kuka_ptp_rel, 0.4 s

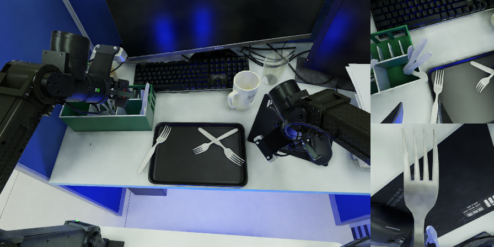R joints 25 91 65 -50 16 -100, 318 -214 98, 29 -16 -94, 82 55 15, 8. L joints -9 77 84 -60 7 2, 341 224 261, 53 -23 -82, -27 -96 10, 31. Camera -2 3 723, 49 11 -87, 7 -99 -9

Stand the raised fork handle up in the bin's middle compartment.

R: PTP_REL {A1 9.98, A2 -4.13, A3 -4.88, A4 5.90, A5 7.66, A6 -6.38}
R: GRIP(0.0)
L: PTP_REL {A1 -16.13, A2 4.60, A3 6.77, A4 -5.11, A5 -13.41, A6 -16.39}
L: GRIP(31.7)
